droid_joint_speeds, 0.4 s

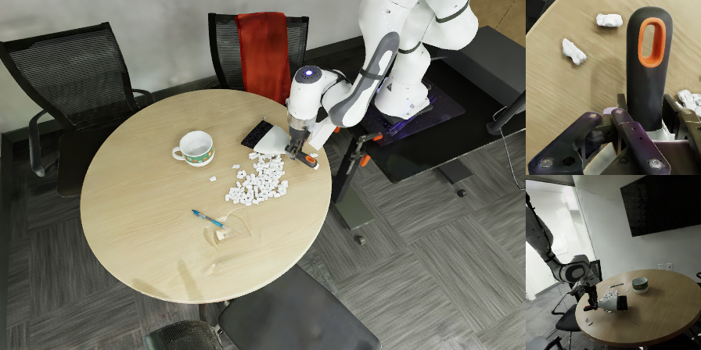R joints 29 23 -20 -140 19 160 52, 476 54 67, -1 0 -100, 87 49 -1, 37. Camera 864 583 897, -24 -50 -83, -90 43 0

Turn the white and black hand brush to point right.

[0.04, 0.00, -0.12, -0.09, 0.21, 0.05, 0.47, 1.00]
